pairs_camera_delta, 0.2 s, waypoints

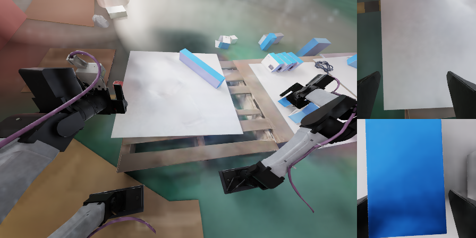R 767 -128 695, 61 -9 78, 55 76 -35, 86. L -266 -69 416, -5 -48 87, 100 3 7, 87. Camera 557, 7 -41 -91

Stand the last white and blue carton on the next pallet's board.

R: position x=-12 y=-29 z=-76 rotation rx=+4.0 ry=+2.0 rz=-0.6 grip=+1 | L: position x=+0 y=+0 z=+0 rotation rx=+0.0 ry=-0.1 rz=-0.1 grip=+1
